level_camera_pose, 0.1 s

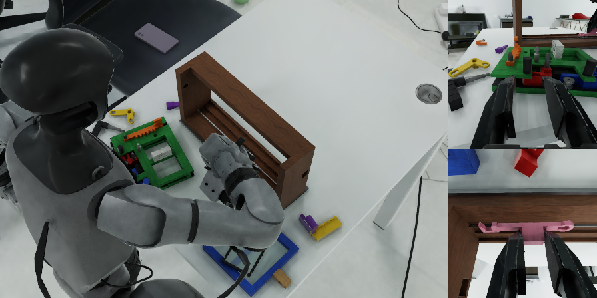R 55 998 603, 38 87 32, -66 1 75, 19. L -261 1017 641, 84 -2 54, 54 0 -84, 28. Camera 1054, 0 84 55, 100 0 0
R514749401538587532434501575019 L435754410584498554554500416028

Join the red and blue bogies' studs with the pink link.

R507741396537587534433500574000 L435754410584498553553500415029
